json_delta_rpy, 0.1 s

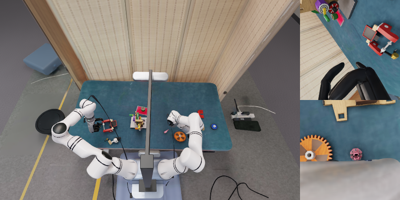R 260 -368 63, 27 -3 -96, -30 -95 -5, 40, tips -26 92 126, -43 124 147, -35 73 84, -48 74 69, -61 80 56. L 349 352 213, 75 -35 -56, -29 59 -75, 26, tips 27 92 114, 52 118 137, 44 73 82, 57 75 69, 70 80 55. Camera -156 -2 1303, 54 -1 -84, -1 -100 1

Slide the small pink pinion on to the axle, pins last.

{"right": {"position": {"x": -0.6, "y": -1.4, "z": -1.9}, "rotation": {"roll": -0.6, "pitch": -0.3, "yaw": 0.8}, "grip": 0.45}, "left": {"grip": 0.30}}
